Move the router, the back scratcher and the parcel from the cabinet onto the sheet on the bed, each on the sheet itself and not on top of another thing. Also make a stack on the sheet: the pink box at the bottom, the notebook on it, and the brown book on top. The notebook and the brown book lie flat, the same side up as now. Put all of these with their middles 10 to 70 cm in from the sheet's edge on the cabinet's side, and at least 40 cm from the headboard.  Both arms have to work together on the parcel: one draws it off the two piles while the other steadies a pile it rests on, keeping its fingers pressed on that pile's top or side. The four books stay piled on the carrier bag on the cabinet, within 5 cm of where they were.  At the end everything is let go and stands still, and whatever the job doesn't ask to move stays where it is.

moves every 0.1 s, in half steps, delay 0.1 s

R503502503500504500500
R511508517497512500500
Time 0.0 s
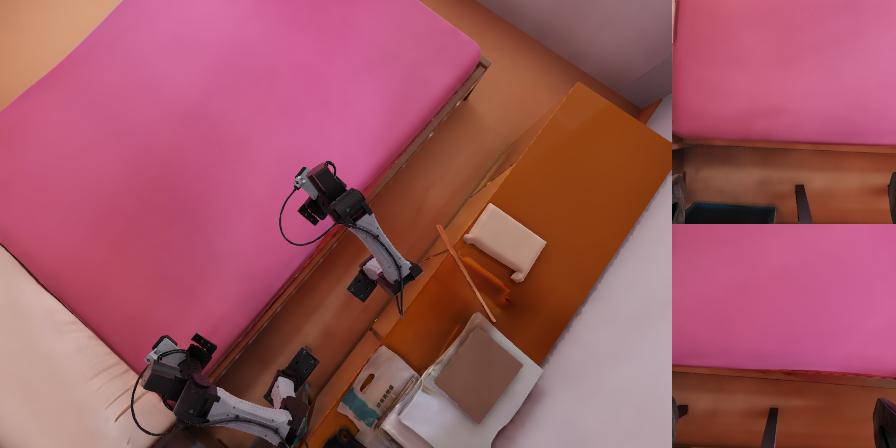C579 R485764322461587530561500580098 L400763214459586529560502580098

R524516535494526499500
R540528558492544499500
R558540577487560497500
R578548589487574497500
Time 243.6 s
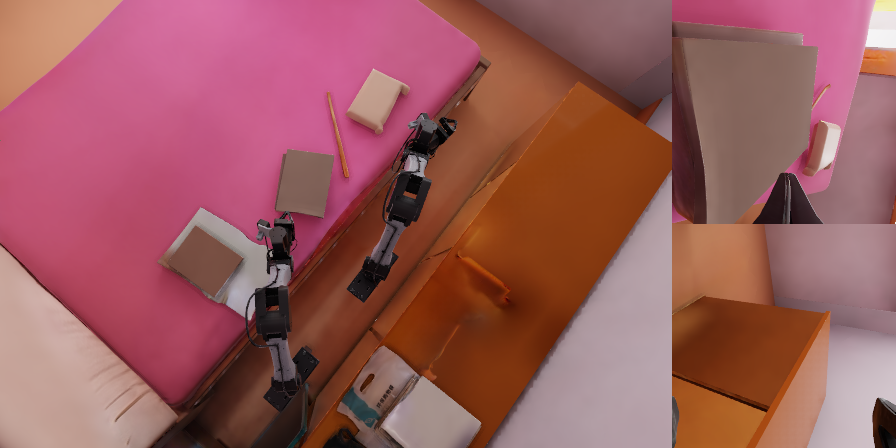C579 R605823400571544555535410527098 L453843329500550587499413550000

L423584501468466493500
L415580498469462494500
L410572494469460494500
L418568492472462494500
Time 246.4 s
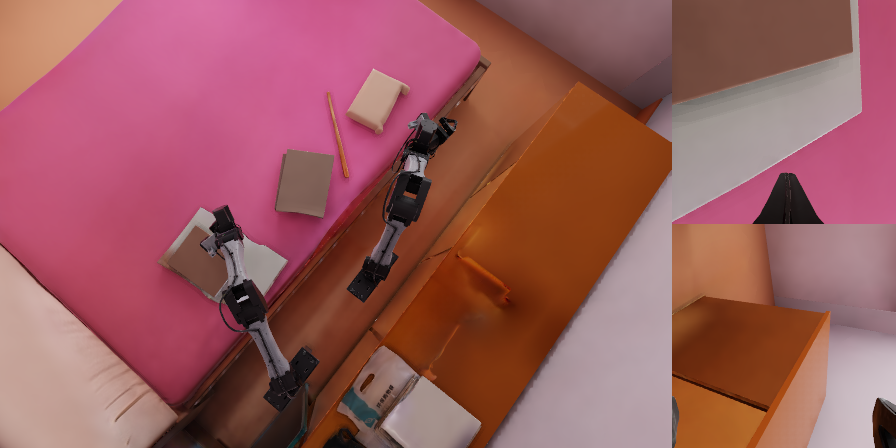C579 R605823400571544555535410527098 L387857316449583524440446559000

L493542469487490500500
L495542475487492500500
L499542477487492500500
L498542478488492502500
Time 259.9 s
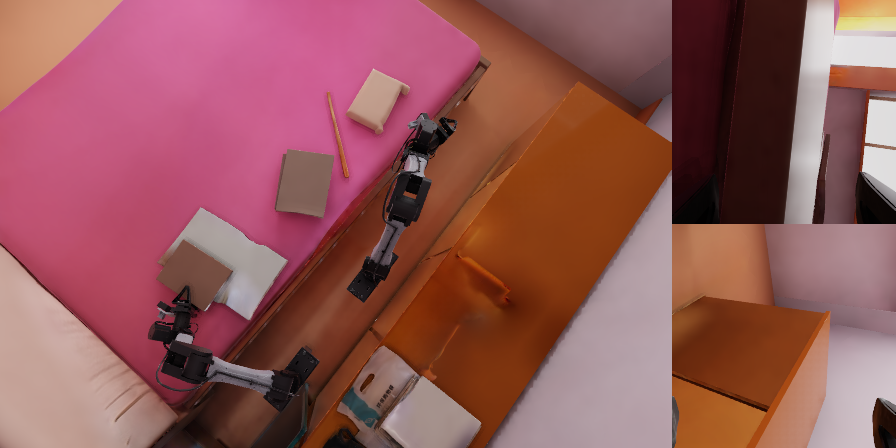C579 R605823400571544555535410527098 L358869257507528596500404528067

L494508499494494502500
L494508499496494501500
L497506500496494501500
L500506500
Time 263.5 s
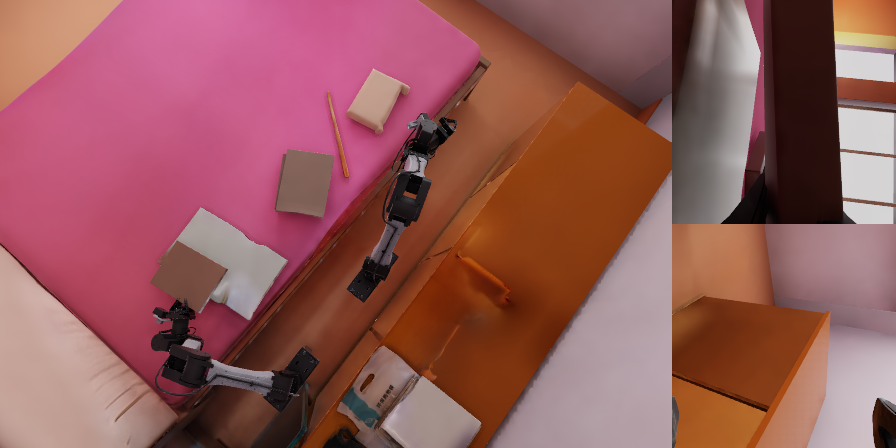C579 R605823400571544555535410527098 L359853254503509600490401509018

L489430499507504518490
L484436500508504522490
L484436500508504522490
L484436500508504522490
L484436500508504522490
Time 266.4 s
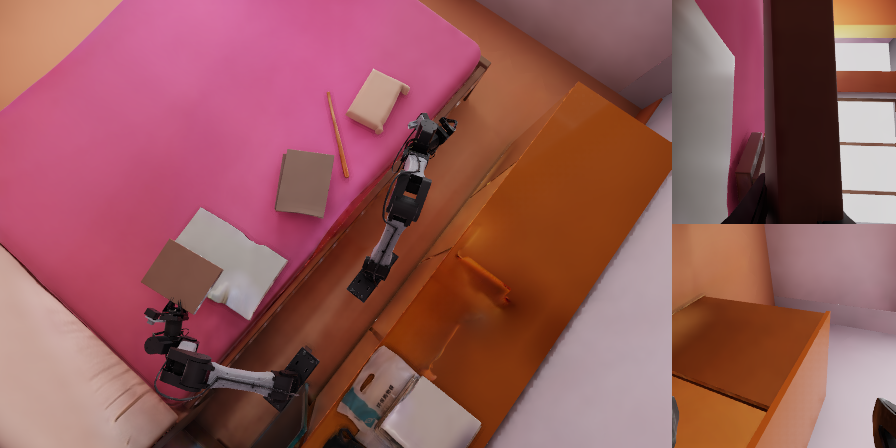C579 R605823400571544555535410527098 L357844254504506600498400506018

L506506567495496497490
L515510597492496494490
L521512617491492492490
L526516632488488492490
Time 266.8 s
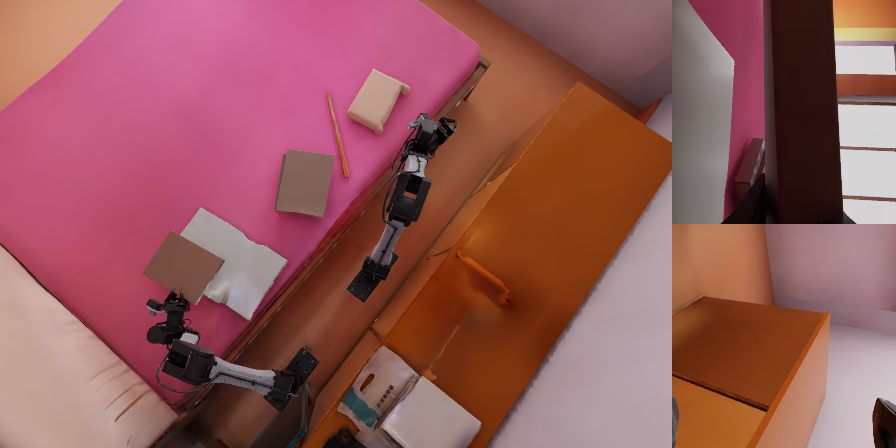C579 R605823400571544555535410527098 L359844265503508600498400508018

L532516642486484493490
L539516652486482493490
L549512657486478496490
L563510661487476497490
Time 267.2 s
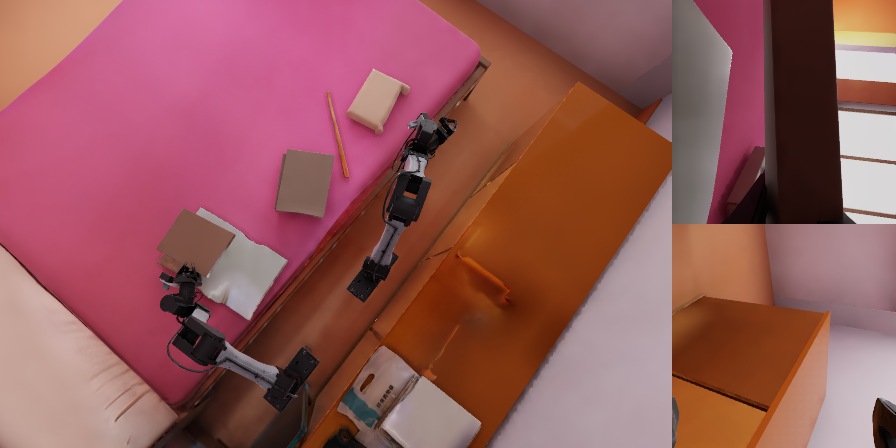C579 R605823400571544555535410527098 L368847289501515599494401516018

L577506659489474499490
L590500656491472502490
L602492649494470505490
L613482640498468507490
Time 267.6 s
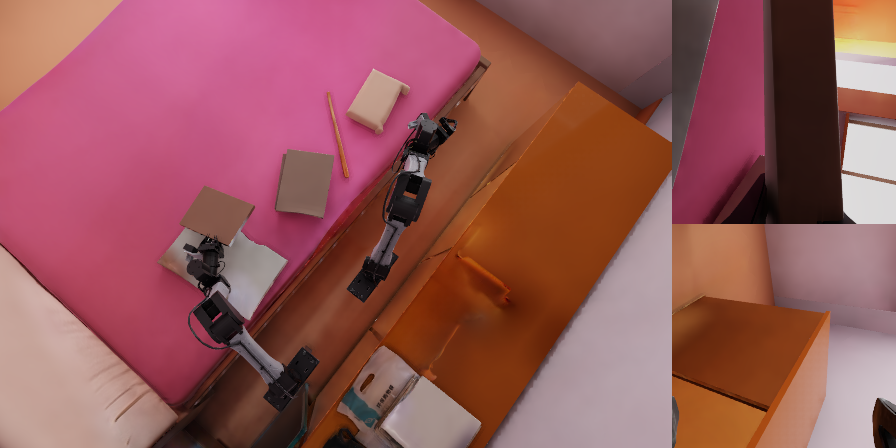C579 R605823400571544555535410527098 L387852316496525597490404525018

L621474628500468510490
L627464616503466510490
L631456599508466509490
L631450584512464511490
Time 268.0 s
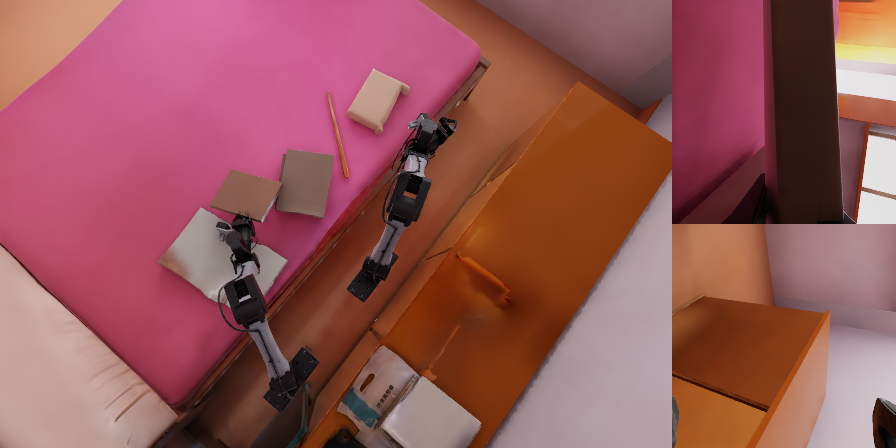C579 R605823400571544555535410527098 L415854336489533594490406532018

L630446566515464511490
L626442552516466510490
L620442536518466509490
L613448521516468507490
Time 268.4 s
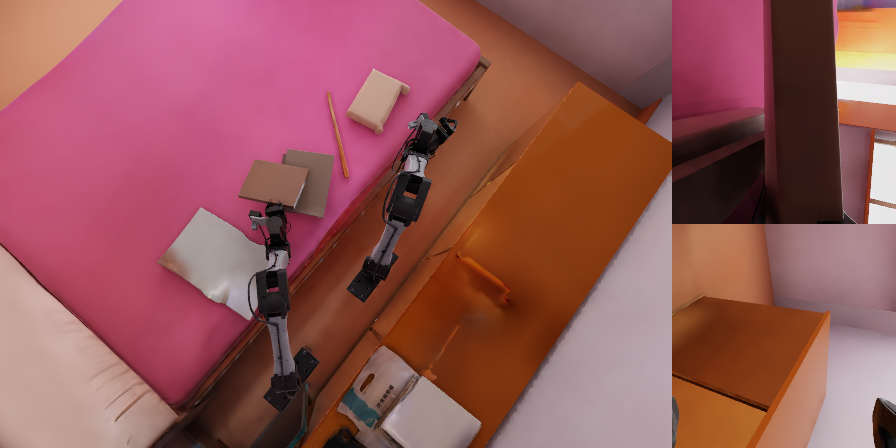C579 R605823400571544555535410527098 L443852347480532593492405531018

L598450512518470506490
L582450505517472504490
L561452502517474504490
L537452501517476502490
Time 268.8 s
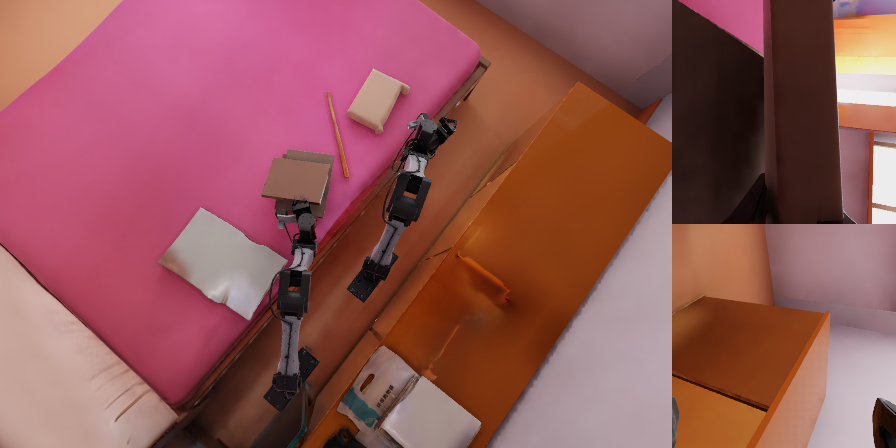C579 R605823400571544555535410527098 L465850348474530592494405530018

L513454503517478502490
L492454506517480502490
L481454508517484502490
L476454509516484500490
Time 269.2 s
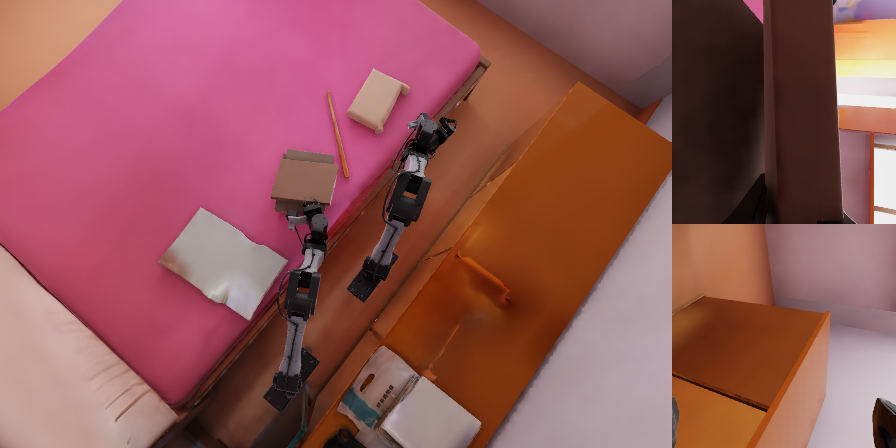C579 R605823400571544555535410527098 L473850347471530591494405530018

L478454511517486499490
L479454509517486499490
L480454511517488499490
L482456510516488500490
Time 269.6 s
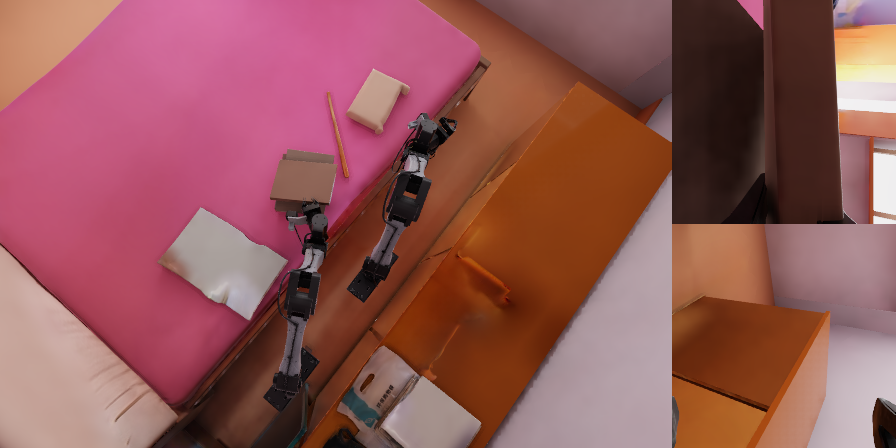C579 R605823400571544555535410527098 L471850347468529590493404529018

L488460510516492500490
L492466509513496500490
L497476505510498500490
L501488504
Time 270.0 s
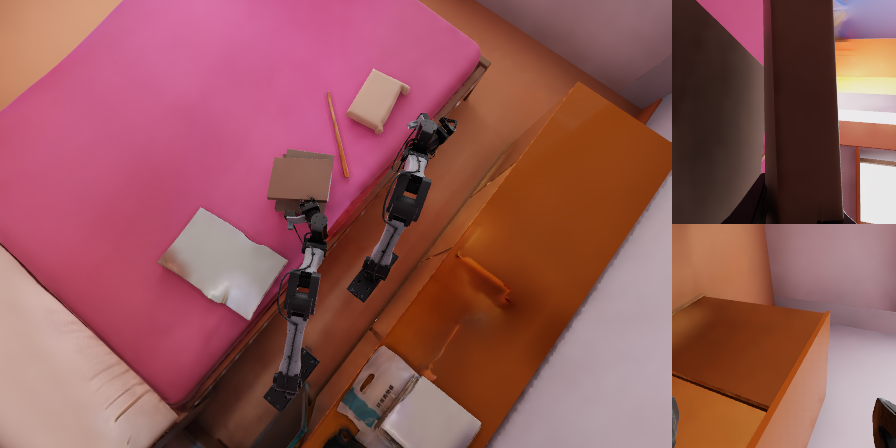C579 R605823400571544555535410527098 L469845348464524590492403522018

L504494502
L506498501
L504500499
L504502499
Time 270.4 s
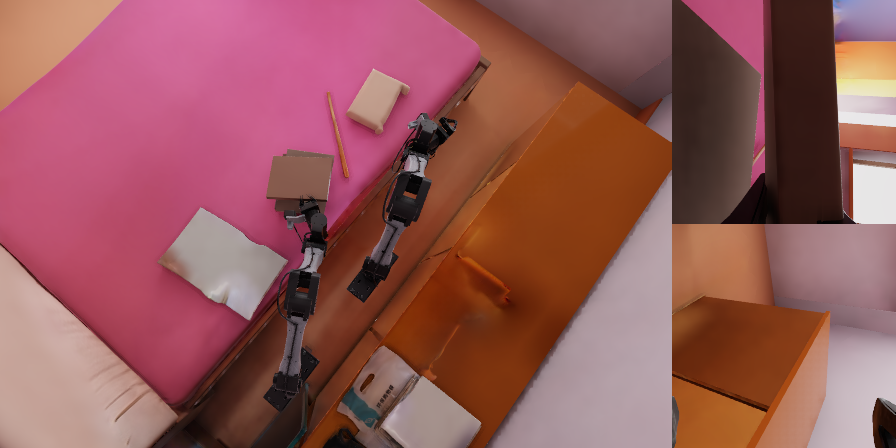C579 R605823400571544555535410527098 L469844348464523591492403521018

L504502499
L504502499
L504502499
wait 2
L503510500
L503518500
L503528500
L500536500
L502542499
L502538499
L503532500
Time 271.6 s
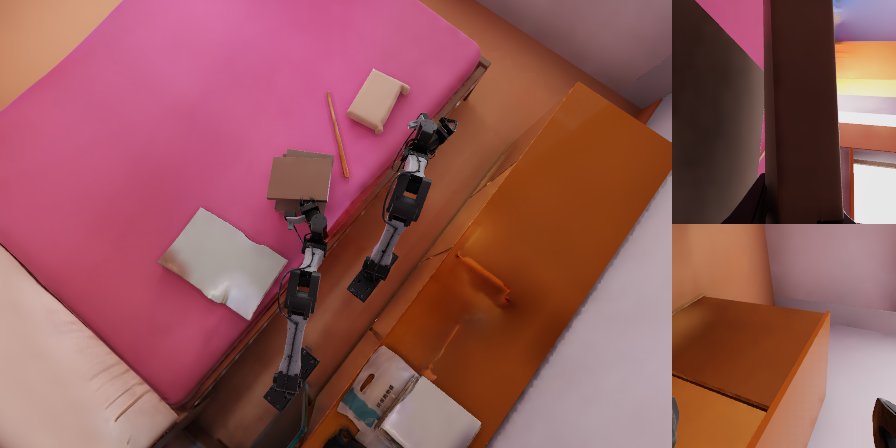C579 R605823400571544555535410527098 L469848348464523590492403521018

L503526503
L501520504
L503520503
L501520502
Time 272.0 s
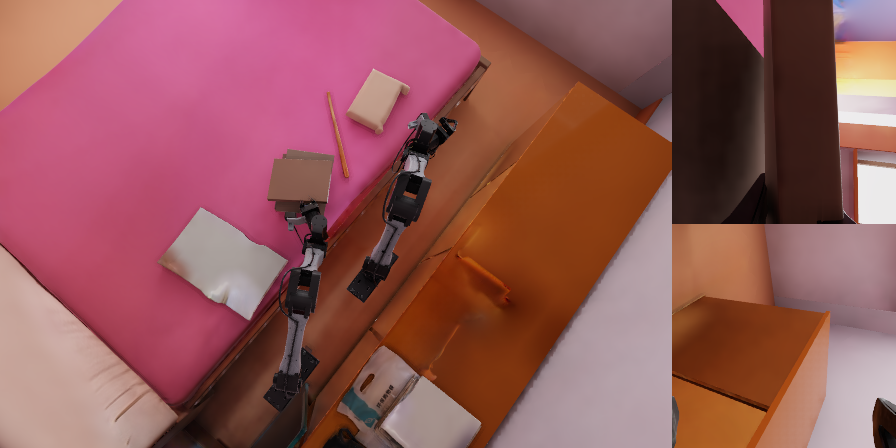C579 R605823400571544555535410527098 L469851348464523590492403522018

L503518500
L501516502
L501514502
L501512502
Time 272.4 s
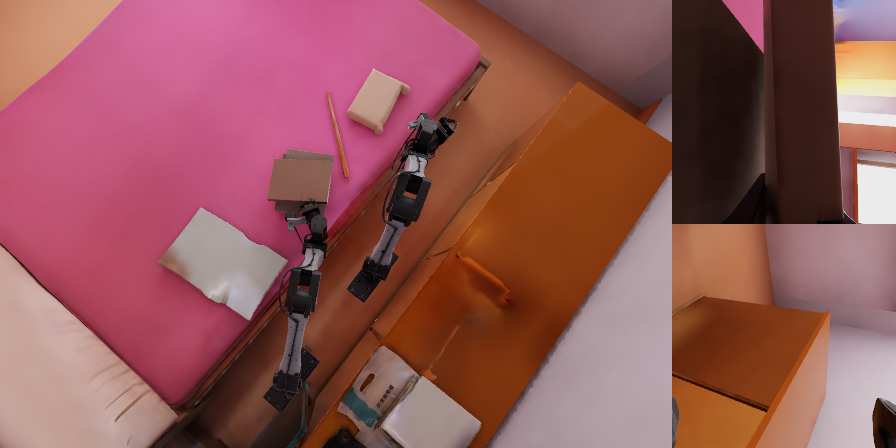C579 R605823400571544555535410527098 L469852348464523590492403521018

L503512500
L503514500
L503512500
L502510499
L500504500
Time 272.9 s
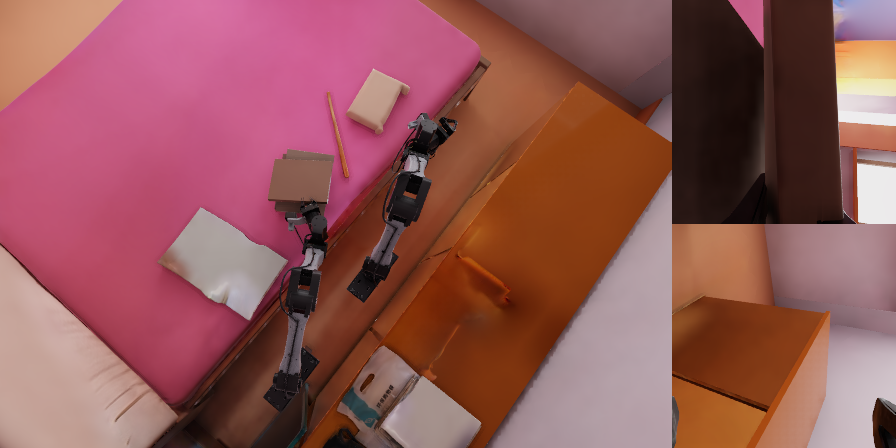C579 R605823400571544555535410527098 L469853348464523591492403521018

hold
hold
hold
L500502503496500498539
L500506503492500496539
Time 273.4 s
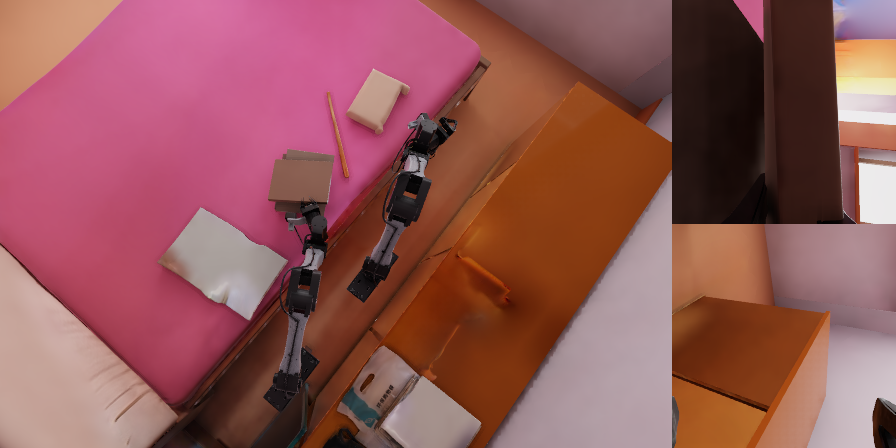C579 R605823400571544555535410527098 L470853348465523591492403521022

L498520504481500492529
L496548498465502490500
L495564497454502488500
L492572494447500486500
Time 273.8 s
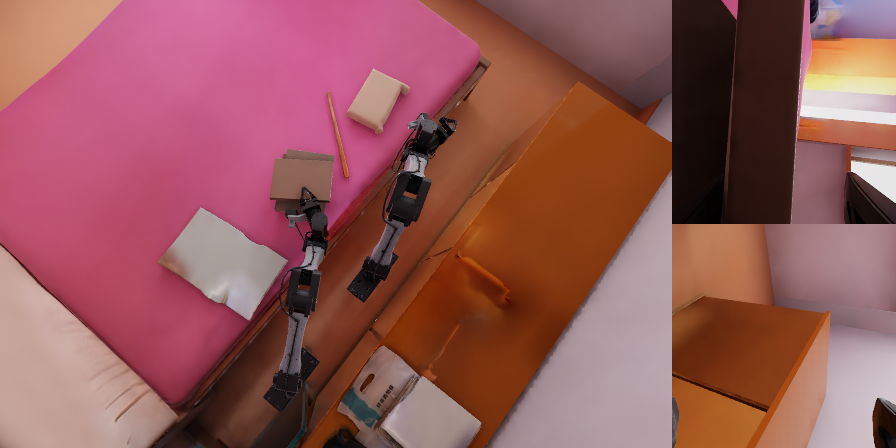C579 R605823400571544555535410527098 L471851351466523591490403521056

L487572485449498488500
L482574476451498491500
L486574455456496494500
L491564442463496496500
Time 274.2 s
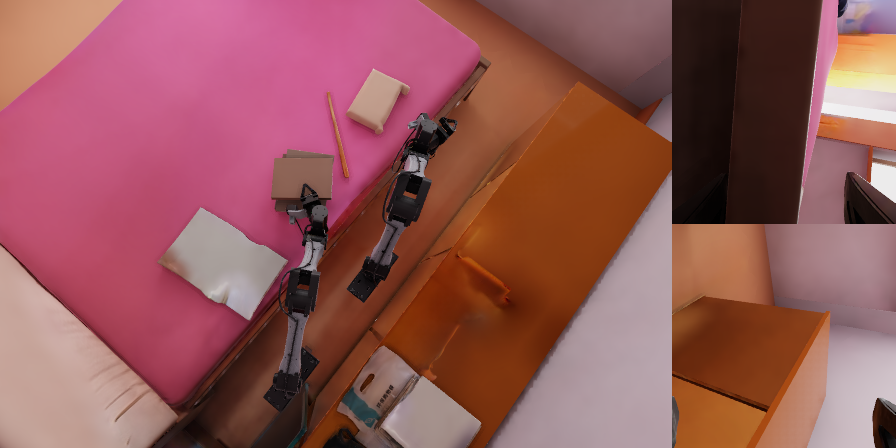C579 R605823400571544555535410527098 L472853353469534589486406531056

L498552429469496497500
L506542420472496497500
L509516423477496498500
L516496425482496500500
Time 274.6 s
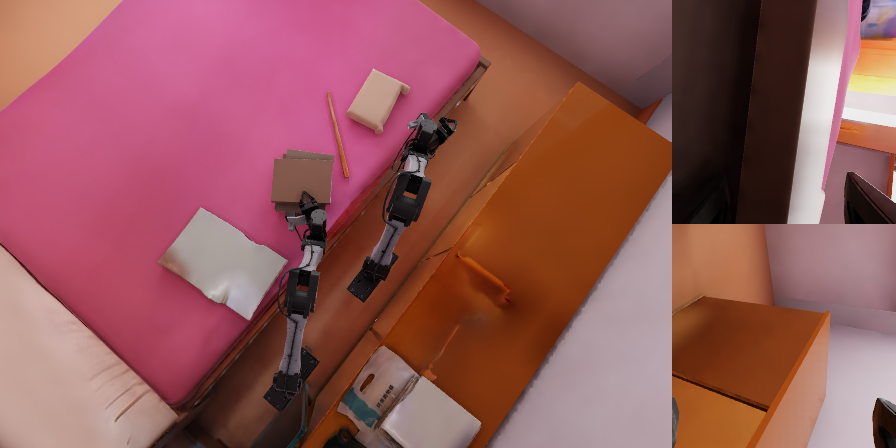C579 R605823400571544555535410527098 L470859347469541585484409538056

L520472427484498500500
L521450431487496500500
L494442440483494501500
L467460441477490503500
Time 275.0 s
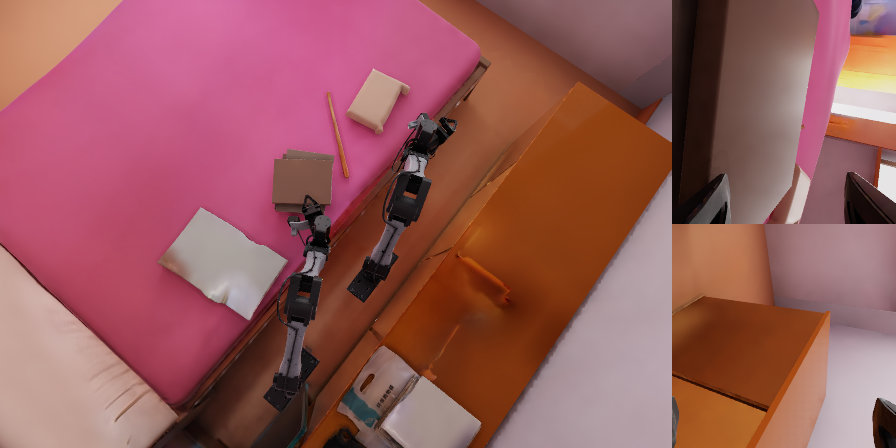C579 R605823400571544555535410527098 L475846341470537588483407533056

L435500440470484504500
L412538438464482504500
L399564438458480503500
L396572433457480504500
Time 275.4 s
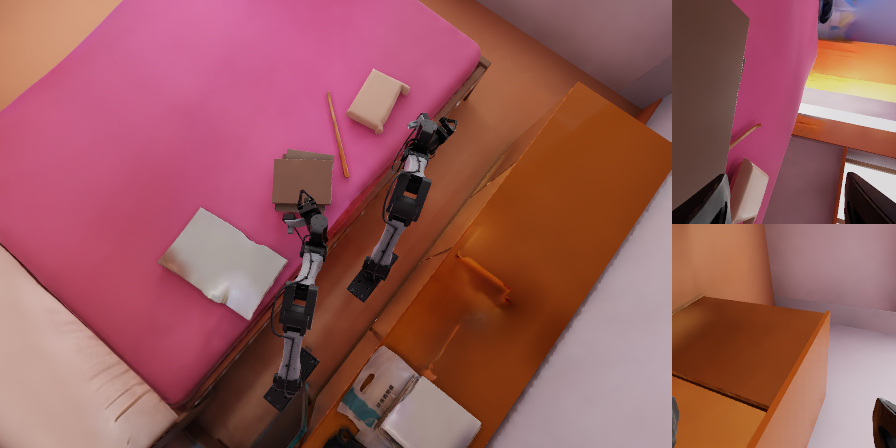C579 R605823400571544555535410527098 L467829341466530589479405524056

L403566432458480503500
L411556433462482501500
L411550433464482501500
L409550430463480499500
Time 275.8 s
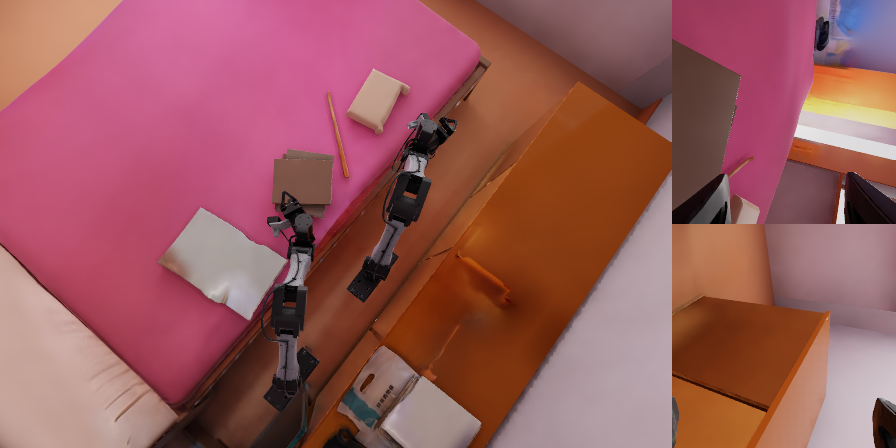C579 R605823400571544555535410527098 L455826339459531586477405523056

L410556429463480499500
L420560428462482498500
L434566430462486498500
L448570431462488498500
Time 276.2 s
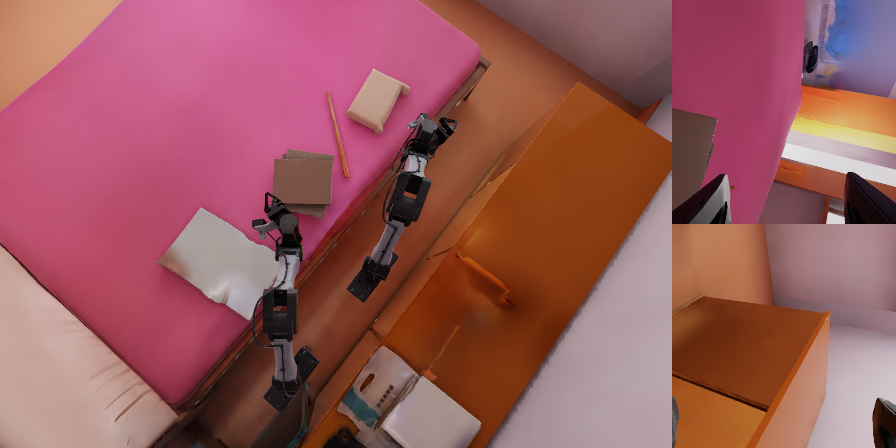C579 R605823400571544555535410527098 L441820337451529582475405519056

L459574435461490496500
L468576439461490496500
L472576440462492495500
L474578441461492496500
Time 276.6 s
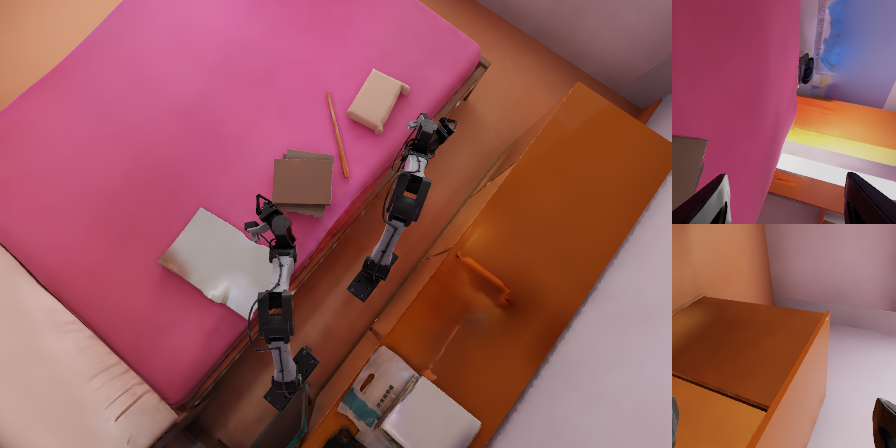C579 R605823400571544555535410527098 L434818335448528581475405517056

L477580441461492496500
L479580440461494496500
L479582440459494495500
L479580440461494493500
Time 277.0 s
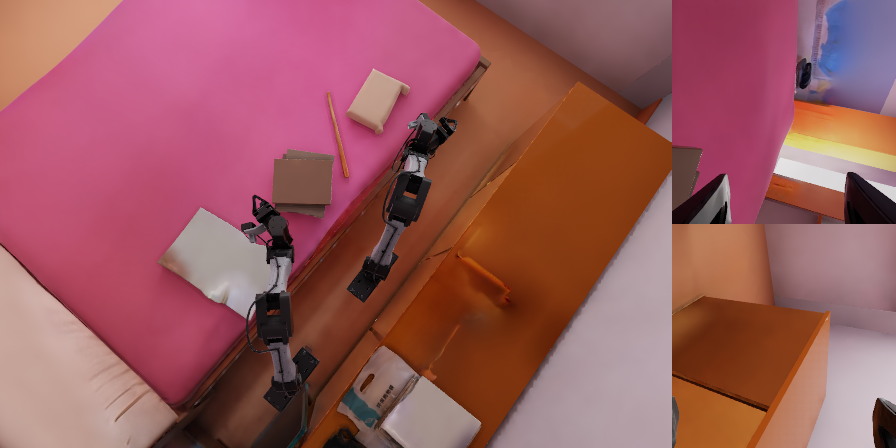C579 R605823400571544555535410527098 L432817334446528580474405516056

L485580445462494495500
L492584447461496493500
L498588447461496493500
L499588449459496495500
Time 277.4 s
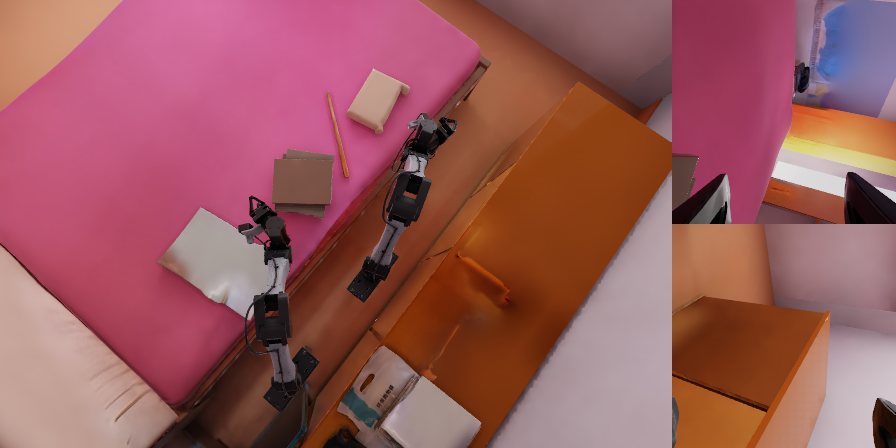C579 R605823400571544555535410527098 L430816333445528579474405515056

L499588449459498495500
L498588447459498495500
L497582453462498495500
L498568463468498495500
L498550473475498498500
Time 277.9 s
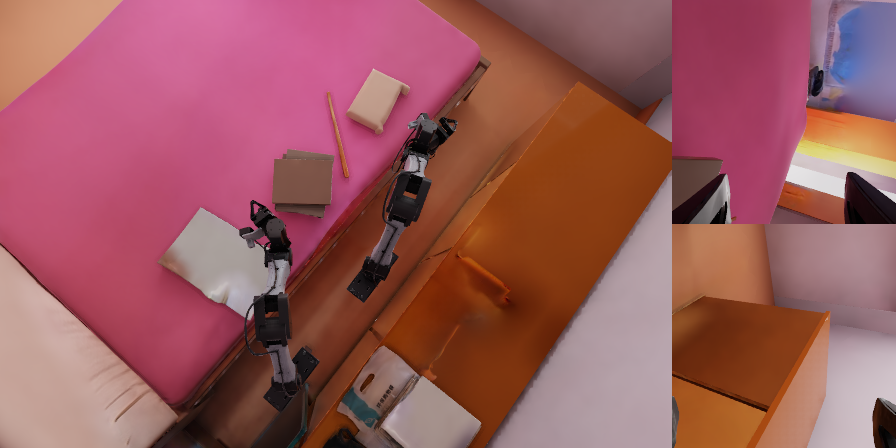C579 R605823400571544555535410527098 L430822329445534576473406522056

L499538480480498498500
L500530484483500498500
L500522487487500500500
L499516493492500499500
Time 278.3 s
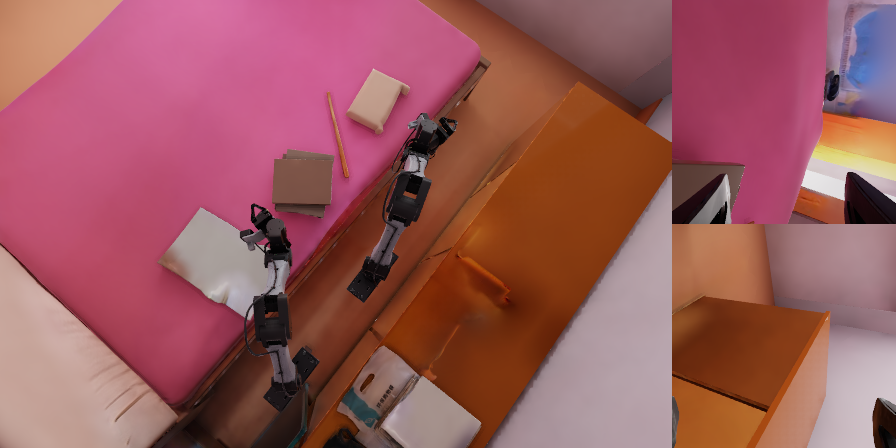C579 R605823400571544555535410527098 L430826327445540574472408529056

L499508496
hold
hold
hold
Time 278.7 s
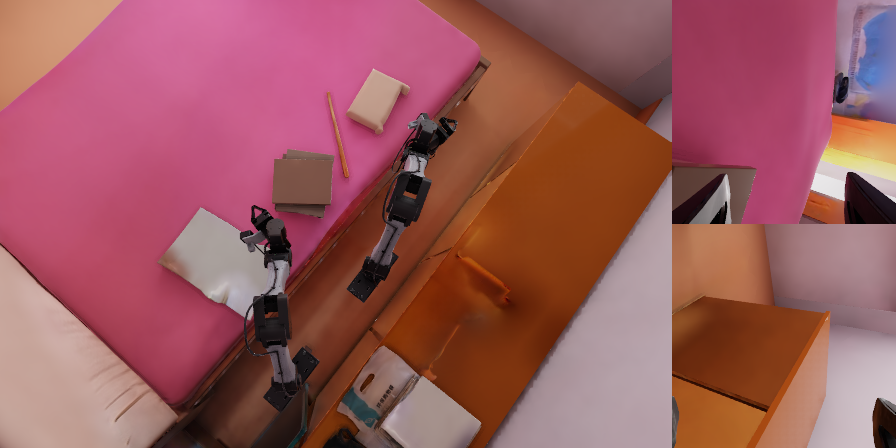C579 R605823400571544555535410527098 L429827326445543572471410532056

hold
hold
hold
hold
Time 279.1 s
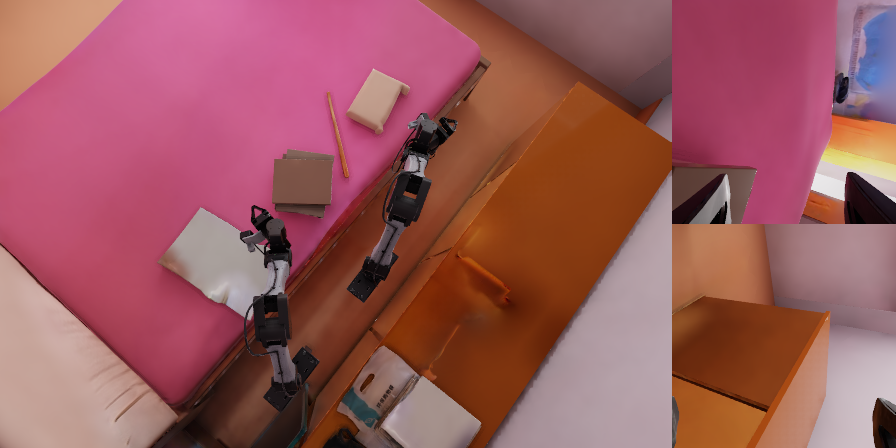C579 R605823400571544555535410527098 L429827326445543572471410532056

hold
hold
hold
hold
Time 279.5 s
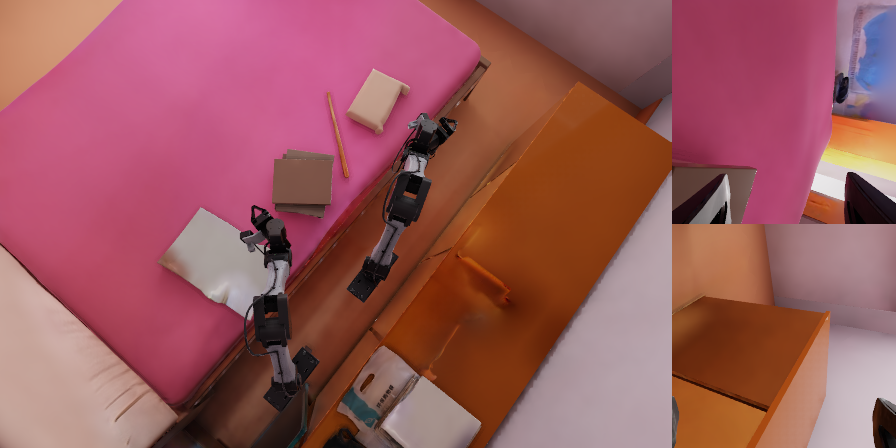C579 R605823400571544555535410527098 L429827326445543572471410532056

hold
hold
hold
hold
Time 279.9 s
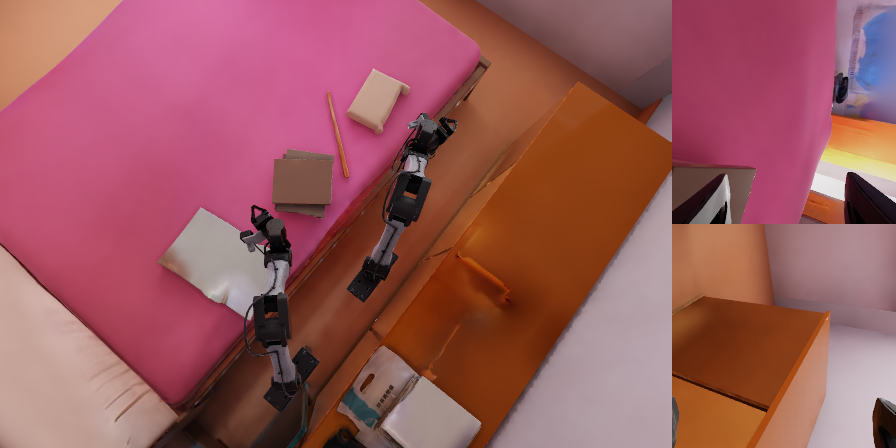C579 R605823400571544555535410527098 L429827326445542572471409531056

done
